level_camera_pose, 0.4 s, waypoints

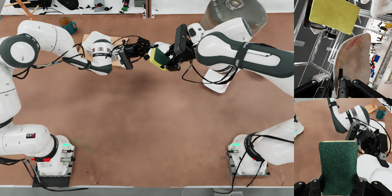R 67 687 443, -70 71 11, 16 0 99, 54. L 39 739 561, 91 -39 -13, 31 87 -38, 10. Camera 1032, -1 93 36, 100 1 0
R517672361430571511516500599054 L510685390591461487531587462010

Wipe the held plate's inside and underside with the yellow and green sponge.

R517671361430571511516500599013 L510685390592463485530588463000
